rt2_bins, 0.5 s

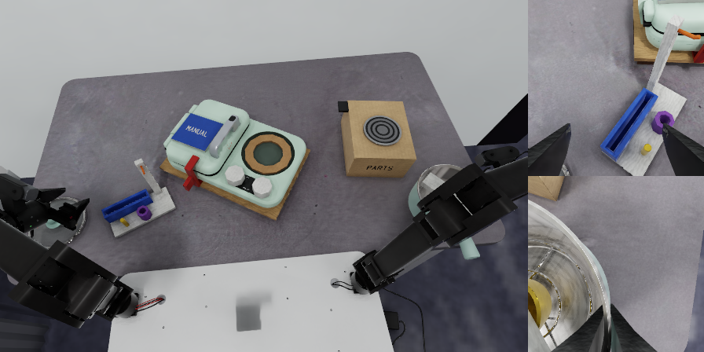R 174 -609 146, 37 1 -93, 13 -99 4, 4. L 222 387 199, 69 -38 -61, -48 -88 0, 71. Camera -146 -44 865, 50 -3 -87, -9 -100 -1

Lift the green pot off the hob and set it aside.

0 128 116 84 134 132 125 255 128 128 128 128 128 128 46
